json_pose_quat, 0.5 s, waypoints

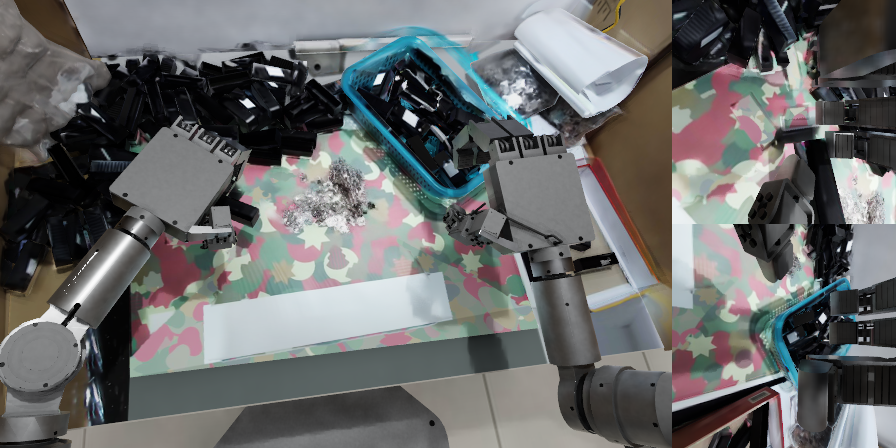R 502 -170 157, 36 19 -91, -85 46 -24, 50, tips -59 -62 140, -71 -119 138, -47 -137 137, -6 -90 64. L 538 169 81, -6 -7 -100, 99 -11 -6, 19, tips -56 93 117, -60 124 119, -31 133 119, -11 105 34. Camera 276 105 655, 34 -17 -92, -12 -98 13
{"right": {"position": [0.502, -0.170, 0.157], "rotation": [0.208, -0.517, 0.830, -0.013], "gripper": 0.050, "thumb": [-0.059, -0.062, 0.140], "index": [-0.071, -0.119, 0.138], "middle": [-0.047, -0.137, 0.137], "ring": [-0.006, -0.090, 0.064]}, "left": {"position": [0.538, 0.169, 0.081], "rotation": [0.005, 0.743, 0.668, -0.046], "gripper": 0.019, "thumb": [-0.056, 0.093, 0.117], "index": [-0.060, 0.124, 0.119], "middle": [-0.031, 0.133, 0.119], "ring": [-0.011, 0.105, 0.034]}}

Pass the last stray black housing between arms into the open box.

{"right": {"position": [0.436, -0.062, 0.157], "rotation": [0.248, -0.527, 0.812, 0.035], "gripper": 0.054, "middle": [-0.047, -0.137, 0.136]}, "left": {"position": [0.476, 0.085, 0.117], "rotation": [-0.005, 0.673, 0.728, -0.131], "thumb": [-0.057, 0.093, 0.118], "middle": [-0.031, 0.132, 0.119], "ring": [-0.011, 0.105, 0.032]}}
